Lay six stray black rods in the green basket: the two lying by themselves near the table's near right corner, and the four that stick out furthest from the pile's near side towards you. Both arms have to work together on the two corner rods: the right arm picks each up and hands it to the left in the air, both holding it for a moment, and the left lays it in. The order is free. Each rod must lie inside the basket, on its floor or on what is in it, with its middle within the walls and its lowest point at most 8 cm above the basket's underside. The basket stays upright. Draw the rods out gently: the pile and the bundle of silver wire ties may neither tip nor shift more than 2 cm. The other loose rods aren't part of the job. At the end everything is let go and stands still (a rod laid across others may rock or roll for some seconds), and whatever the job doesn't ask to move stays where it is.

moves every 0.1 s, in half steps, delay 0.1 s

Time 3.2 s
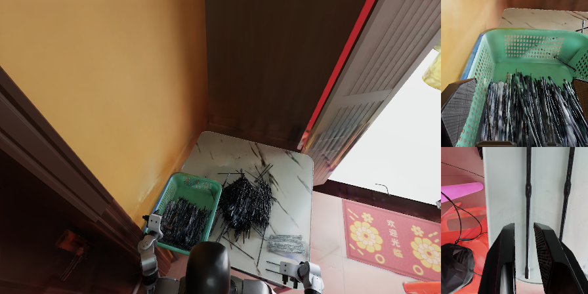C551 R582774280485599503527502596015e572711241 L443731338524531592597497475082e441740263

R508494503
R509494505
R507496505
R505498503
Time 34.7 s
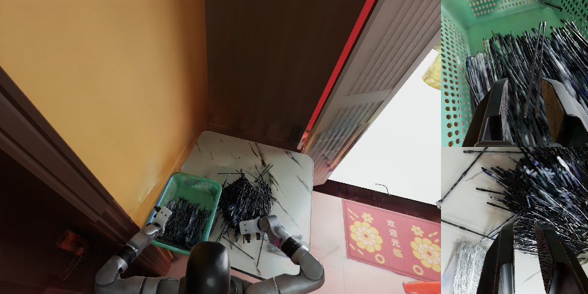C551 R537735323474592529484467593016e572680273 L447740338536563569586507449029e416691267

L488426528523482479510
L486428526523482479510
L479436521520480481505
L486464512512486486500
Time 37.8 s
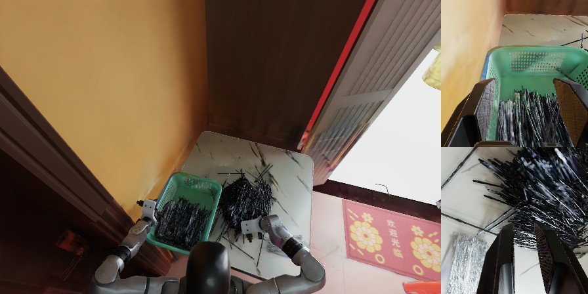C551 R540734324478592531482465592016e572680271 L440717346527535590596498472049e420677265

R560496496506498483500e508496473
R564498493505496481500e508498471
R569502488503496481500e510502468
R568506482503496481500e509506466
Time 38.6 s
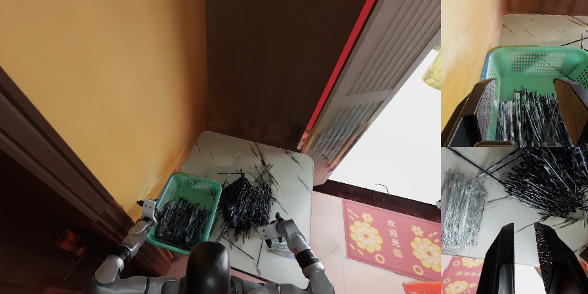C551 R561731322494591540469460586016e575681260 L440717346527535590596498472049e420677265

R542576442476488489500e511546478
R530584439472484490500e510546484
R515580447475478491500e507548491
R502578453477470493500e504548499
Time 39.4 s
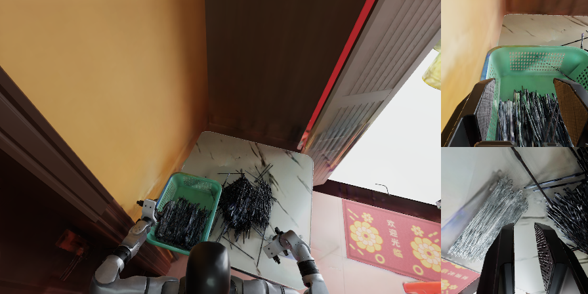C551 R565752310492597523443477579016e578700257 L440717346527535590596498472049e420677265

R463568465476452489500e492540529
R463560467478452489500e492534529
R466552472480454489500e490530532
R471544478482456488500e488526532
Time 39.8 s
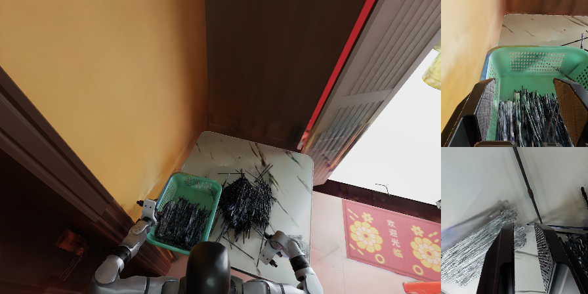C551 R558762308492599511422487562016e576707263 L440717346527535590596498472049e420677265

R475538479486458488500e490520530
R481530480488462488500e491514523
R486524484490468489500e493510519
R490516487493476491500e494508515
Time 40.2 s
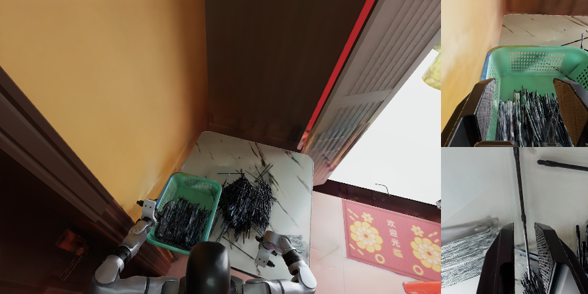C551 R553768306496600503409495542016e574711268 L440717346527535590596498472049e420677265

R494512489493484495500e497504508
R497506490495492497500e499502504
R499502492
R499500494
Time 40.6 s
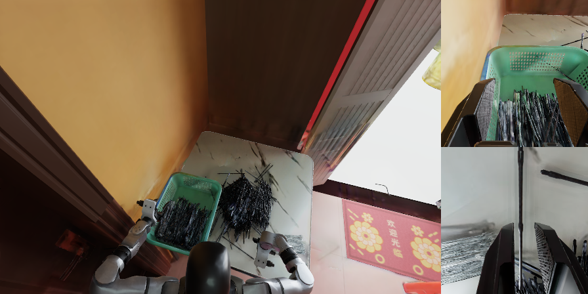C551 R552770305500600501406499534016e573712270 L440717346527535590596498472049e420677265

R497500494
R497500494
R497500496
hold
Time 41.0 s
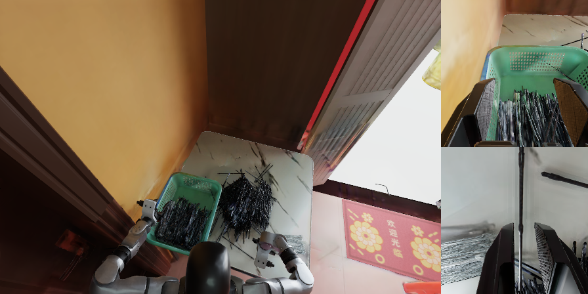C551 R552770305500600500406500533016e573712270 L440717346527535590596498472049e420677265

hold
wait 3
R502504498
R504508497500498502500
R506512499
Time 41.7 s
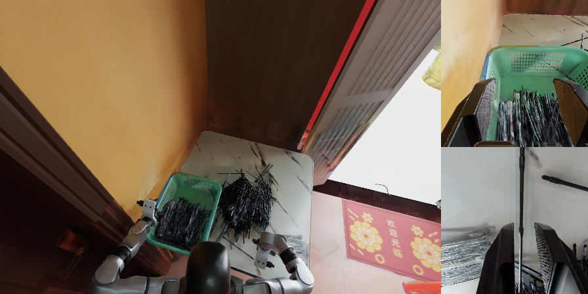C551 R552770304499600500406499533016e573712270 L440717346527535590596498472049e420677265

R508510501
R505510503
R500512502
R500514502
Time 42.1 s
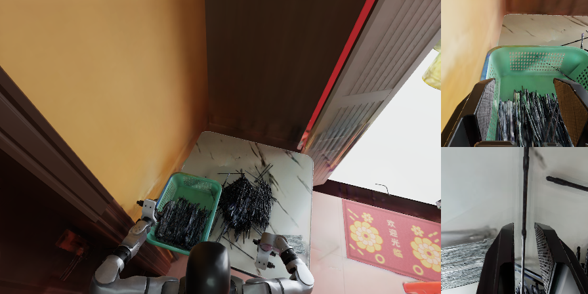C551 R552772304499600500405499532016e573713270 L440717346527535590596498472049e420677265

R502512502
R502512502
R500514500
R500516500
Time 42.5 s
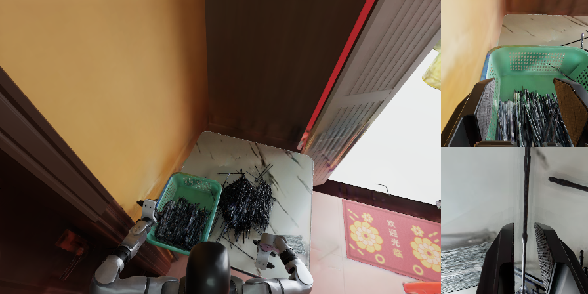C551 R553774304499600500405499532016e573714270 L440717346527535590596498472049e420677265

R500514500
R502512502
R500514500
R500516500
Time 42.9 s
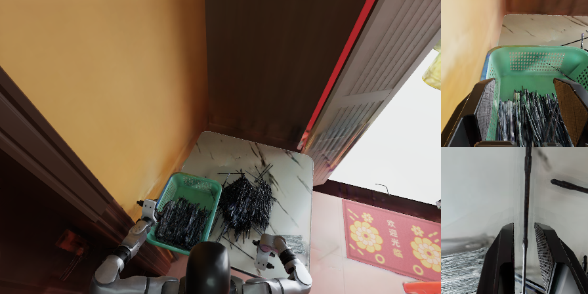C551 R553776304499600500405499533016e572715270 L440717346527535590596498472049e420677265

R500512502
R500514500
R500514500
R500516502
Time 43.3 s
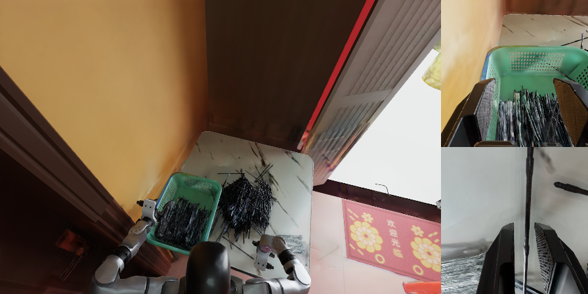C551 R553778304499600500405499533016e572716270 L440717346527535590596498472049e420677265

R502512500
R500500500
R500500500
R500500500
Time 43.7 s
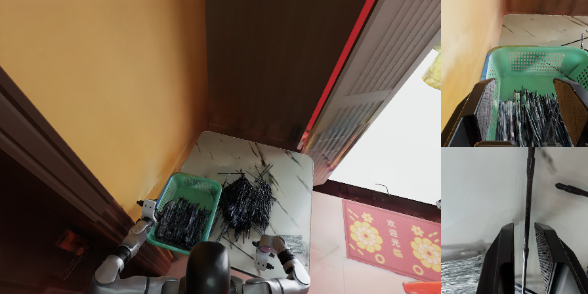C551 R553778305499600500405499531016e572716270 L440717346527535590596498472049e420677265

hold
R500500500500500500492
R500502498500500500492
R500502500500500500488
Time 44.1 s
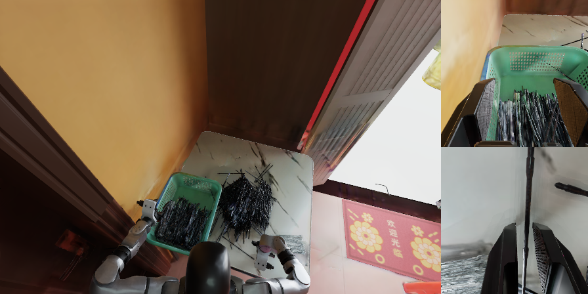C551 R553778304499600500405499531010e572716270 L440717346527535590596498472049e420677265

R500500500500500500493
hold
hold
hold
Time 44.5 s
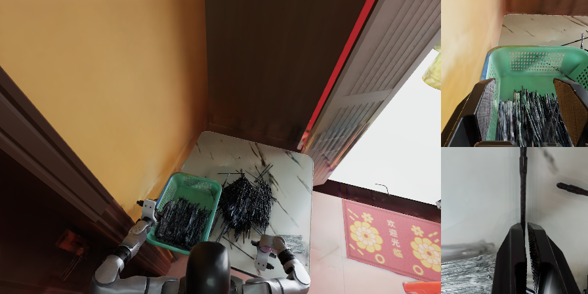C551 R553778304499600500405499532004e572716271 L440717346527535590596498472049e420677265

R497482494488500504498
R497462490475500508498
R494438487473502512498
R492424483477504511498
R481412491492508513498
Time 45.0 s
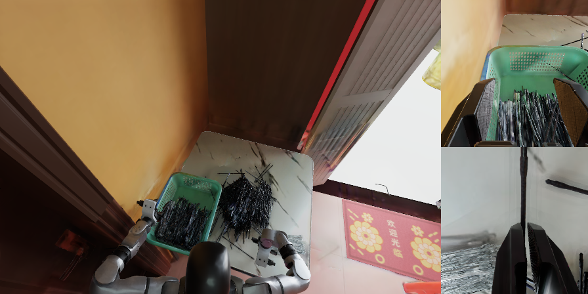C551 R553771304496599489406500533003e572712274 L440717346527535590596498472049e420677265

R466402501503510518498
R457398508513518522498e520420483
R447398513518522526498e515416480
R461436508511516519498
